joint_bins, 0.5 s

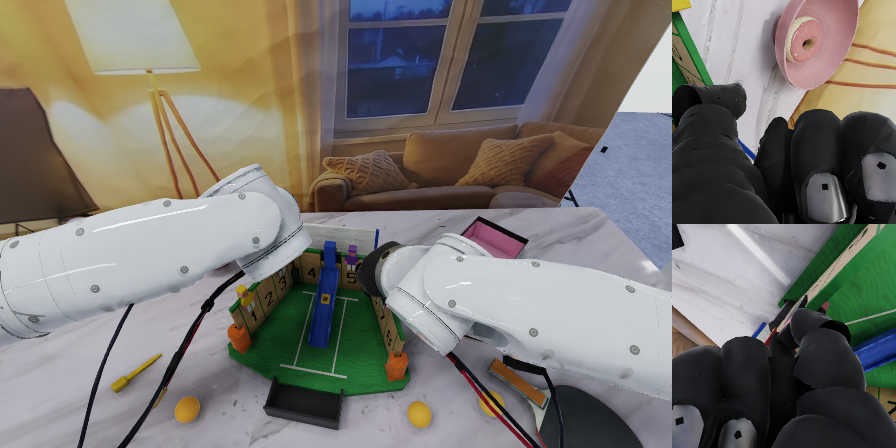R joints -28 -49 3 -107 -47 26 48, 477 -94 154, 3 -23 -97, -100 -9 -1, 12, tips -50 -119 188, -40 -138 195, -50 -116 104, -25 -109 113, -14 -106 107. L joints 21 -59 -6 -95 63 18 -70, 546 132 221, 10 39 -92, 99 -4 9, 30, tips -22 118 209, -9 146 209, -23 116 122, -2 109 119, 11 106 111. Camera 164 -9 619, 72 1 -69, 0 -100 -2

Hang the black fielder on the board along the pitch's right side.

127 128 128 128 127 128 127 69 128 128 128 128 128 128 128 128 128 128 128 128 128 128 128 128 128 128 128 128 128 128 87 128 128 128 128 128 128 128 128 128 128 128 128 128 128 128
